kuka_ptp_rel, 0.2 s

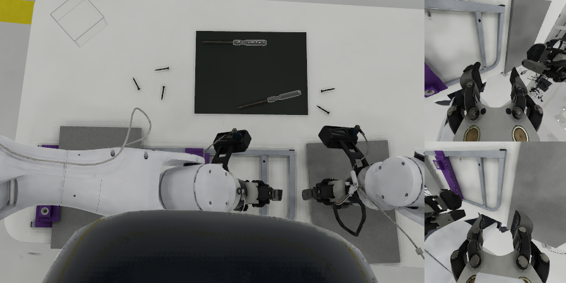R joints 4 -28 -43 -108 30 12 30, 270 -206 96, -6 43 -90, 13 -89 -43, 60. L joints 28 -69 12 -99 -55 39 6, 257 -95 101, 8 -53 -84, 10 -84 54, 60. Camera 183 0 1062, 18 2 -98, 10 -100 0

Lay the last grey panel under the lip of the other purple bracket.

R: PTP_REL {A1 1.69, A2 4.91, A3 -2.04, A4 5.83, A5 -3.57, A6 -8.93, A7 5.20}
R: GRIP(59.9)
L: PTP_REL {A1 2.25, A2 -10.43, A3 -0.92, A4 10.50, A5 -0.23, A6 -0.92, A7 0.23}
L: GRIP(60.3)
